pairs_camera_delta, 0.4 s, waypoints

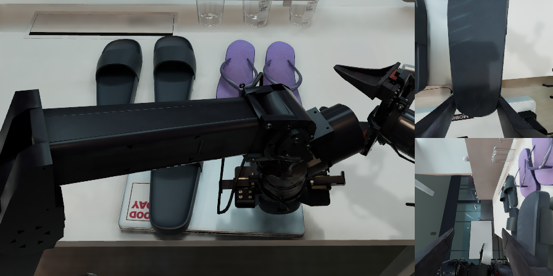R 192 -69 621, -74 -53 42, -1 63 78, 86. L 111 91 637, 12 37 92, 99 -5 -11, 63. Camera 674, 1 -62 -79

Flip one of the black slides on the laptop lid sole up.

R: position x=+0 y=+0 z=+0 grip=+1 | L: position x=-13 y=+15 z=+18 rotation rx=+0.4 ry=-6.1 rz=+4.5 grip=-40
